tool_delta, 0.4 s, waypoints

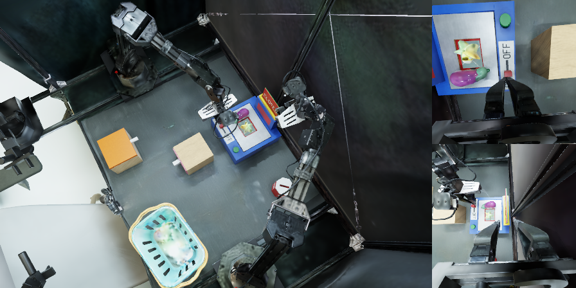R 232 929 423, -33 77 55, 86 2 50, 30. L 26 1103 441, 17 94 -30, -87 0 -50, 0. Camera 1193, 0 95 30, 100 0 0

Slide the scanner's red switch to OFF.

R504501477498501499499 L513505506500500501500
